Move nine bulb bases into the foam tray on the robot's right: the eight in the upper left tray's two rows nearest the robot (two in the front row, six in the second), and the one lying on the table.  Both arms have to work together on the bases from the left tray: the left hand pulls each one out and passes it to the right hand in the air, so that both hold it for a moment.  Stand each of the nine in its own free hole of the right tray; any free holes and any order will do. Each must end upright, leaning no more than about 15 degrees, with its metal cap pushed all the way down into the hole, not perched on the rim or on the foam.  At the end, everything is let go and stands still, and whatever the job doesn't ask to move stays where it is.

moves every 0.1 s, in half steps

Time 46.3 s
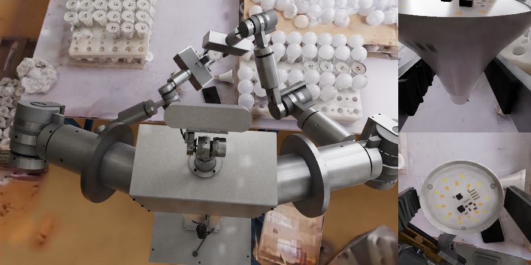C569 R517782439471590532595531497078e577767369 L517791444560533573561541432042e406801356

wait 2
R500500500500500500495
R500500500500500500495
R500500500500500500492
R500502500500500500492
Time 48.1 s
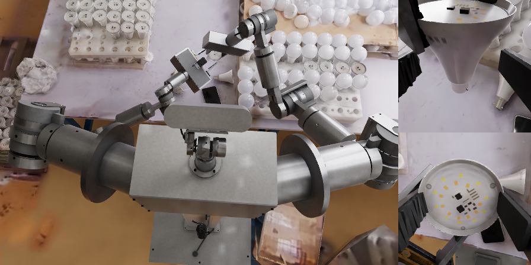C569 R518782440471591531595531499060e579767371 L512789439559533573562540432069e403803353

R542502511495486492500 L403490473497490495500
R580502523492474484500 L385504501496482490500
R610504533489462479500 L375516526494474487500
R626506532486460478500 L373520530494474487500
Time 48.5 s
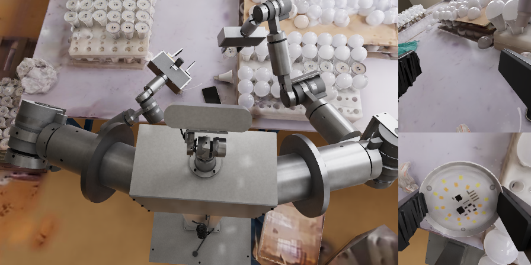C569 R537784444478596518596519520060e590764381 L486789441550531581574533441069e390807343

R633506528488460477500 L374520532494474487500
R638512518491466482500 L372522533494474487500
R635516508495472489500 L374522532494474487500
R639520500495474489500 L372520533494474487500
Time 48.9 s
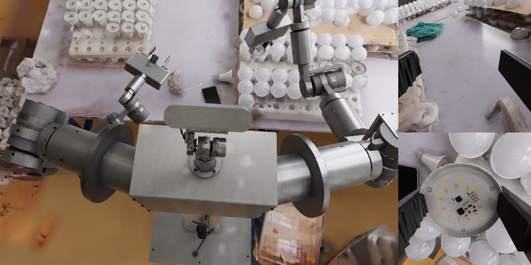C569 R562786447486599508590510542059e605762389 L462793447538530588586524455069e380809334

R635522494495474489500 L375520533494474487500
R634524492495474489500e582524499 L372520533494474487500
R634524492496472490500e582522496 L374518532494474487500
R624538491496478490500 L372518533494474487500
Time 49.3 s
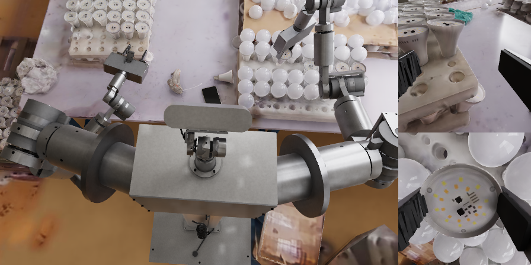C569 R592791445493600502579504561059e624767389 L434797455523530593595513472069e372809327

R613552493497486488500 L372518533494474487500
R575550496499492491500 L378518531494476487500
R541544498500500496500 L387516530495478489500
R517524497 L415510522497482492500
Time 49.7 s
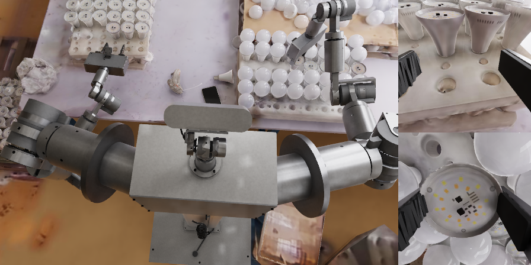C569 R609801444499600501576500565059e636773385 L405801462508532594600502491069e367809325

R503504498 L446506512499488494500
L475504506498494497500
L494502501
hold
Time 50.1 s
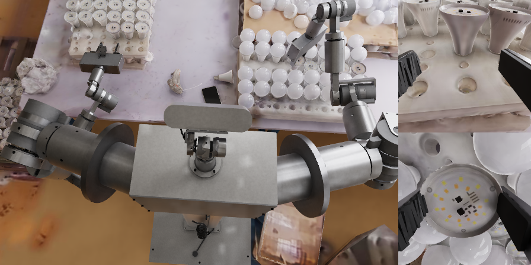C569 R609802444499600501576500565059e637774385 L400801463504533594600500495069e366809325

hold
hold
R500516500 L502506518501500502486
R501532502 L505510535501500502486
R502536499 L506516555500500504500
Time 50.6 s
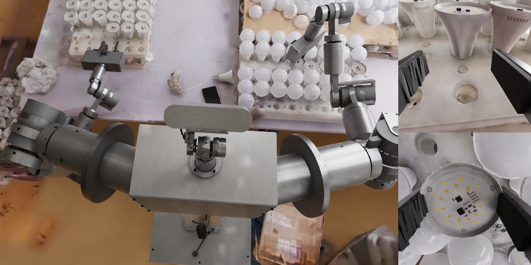C569 R609805444499600501576500565059e637775384 L401803467504533594600501495056e367809327

R501536497 L508522570501500506500
R501530497 L508522566
R500524500 L505518558
R500516500 L504514547
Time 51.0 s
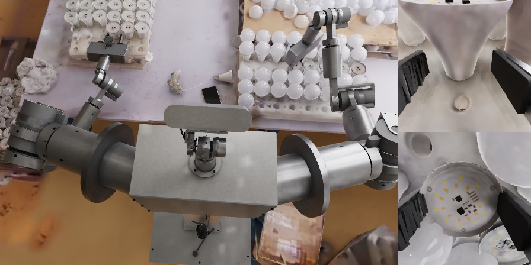C569 R609812444499600501576500565059e637778381 L403808482503533594600504495056e371808339

R502510499 L501512539
R500504500 L499506522
Re491504496 L500498504
hold
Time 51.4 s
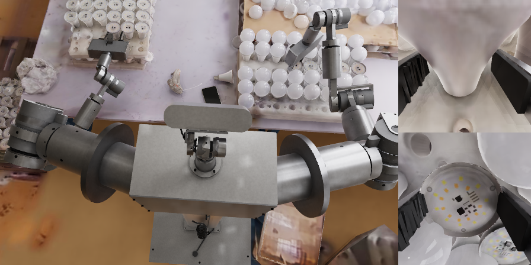C569 R609812444499600501576500565059e636778381 L403809486503533595600504495056e372807342

hold
hold
hold
R500502500500500500514 L500500500498500501460
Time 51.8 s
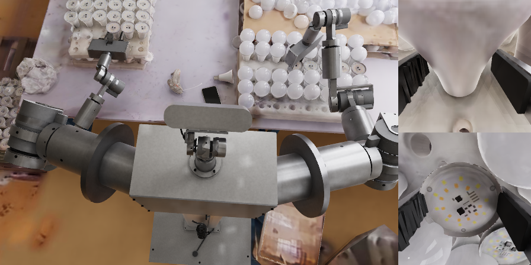C569 R609812444499600501576500565059e636778381 L403809486503533595600504495056e372807342

R500502500500500500513 L500500500498500501460
L498498501501500502460
R500500500 L498498501501500502460
R499480498 L500480500500500500460
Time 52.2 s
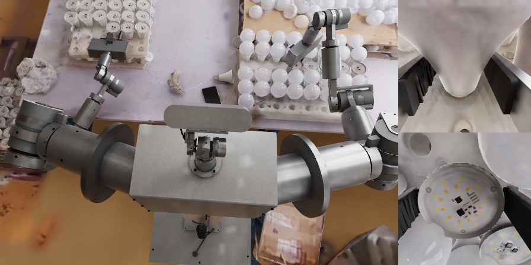C569 R609812444499600501576500565072e636779380 L403809486503533594600505495042e372807343

R497462499 L503462501
R482432502 L508454483
R467406500 L511452465
R424424495505520508500 L526468425
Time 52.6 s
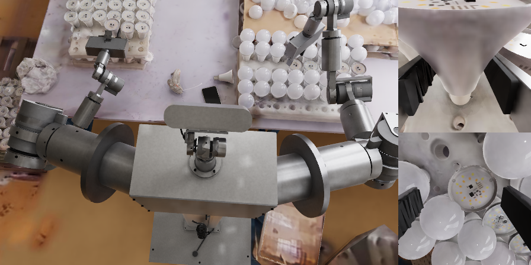C569 R606798443499600500576500566072e633772386 L404799482503533594600505495042e371807344

R388448490509540518500 L542480389
R376464486507540519500 L580494405500512504490
R373470485504538518500e397502479 L613496432504524510490
R373472485506536517500e396500473 L625494455505526511490
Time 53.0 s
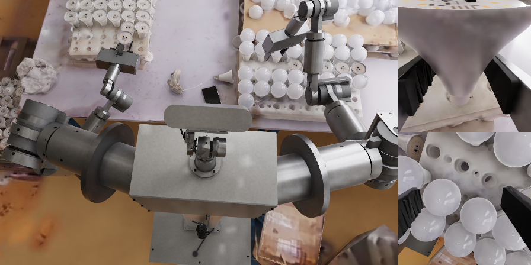C569 R577788441486599509593510536072e610771383 L424796462512531594598510484042e376809331

R372472483507536519500 L632496470504528514490
R372472483507536519500 L635492475504528514490
R371472482506536517500 L635492475506528513490
R373470485506536517500 L635492475506528513490
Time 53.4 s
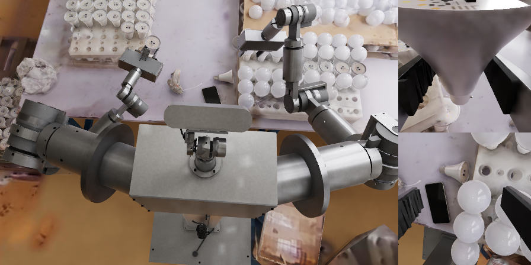C569 R549782438477595520597522508072e590770376 L454794456529530591591521464042e383809335

R372470488504536518500 L632494474503528512490
R378472493504520514500 L635492475505528511490
R386472498507502507500 L635490475506526513490
R418478501505498504500 L632490474506528513490
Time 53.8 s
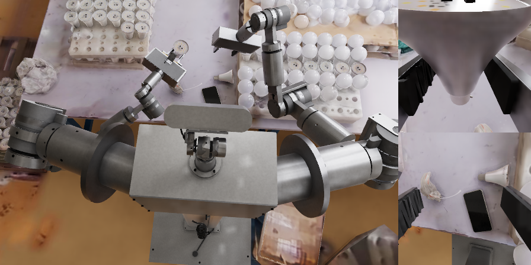C569 R524776437472592527595530497072e576765370 L484793450545531584579530446042e393807344

R449486501502500503500e490482506 L632490474506528513490
R475492501e504494510 L629492476506526513490
L624490477505526511490
L589492484504518510490
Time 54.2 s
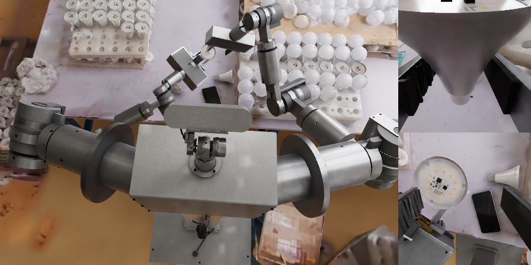C569 R519775437471591528595531498072e575763371 L509792445557533575565538434042e403803353

L557494490503512505490
L527498495501506502490
L504498500
hold
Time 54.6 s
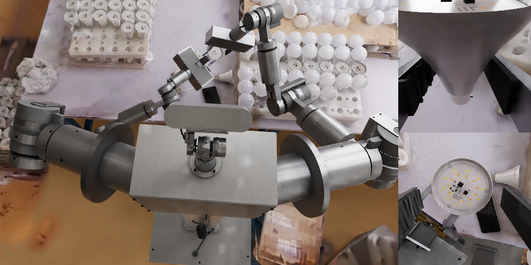C569 R519775437471591528595531497072e575763371 L516791443560533573561540432042e407801355

hold
R496516505500500500506
R491530508502500499506
R489536509
R489536509
